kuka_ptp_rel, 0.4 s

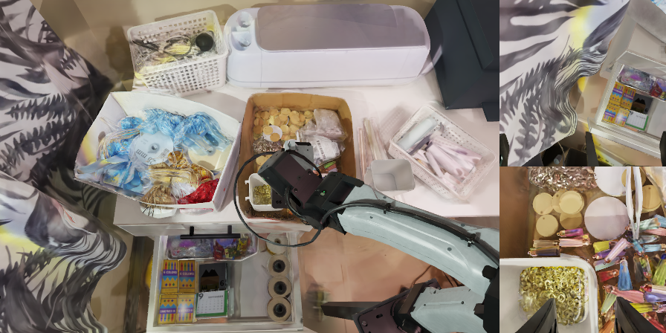R joints 30 93 59 -33 18 46, 341 -178 92, 48 -9 -87, -32 -94 -8, 38. L joints 14 76 97 -83 6 11, 275 361 316, 48 1 -88, 3 -100 0, 98. Camera 147 -10 776, 36 -14 -92, -36 -93 0

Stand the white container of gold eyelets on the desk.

R: PTP_REL {A1 0.15, A2 0.98, A3 -1.05, A4 1.82, A5 0.20, A6 0.21}
R: GRIP(32.8)
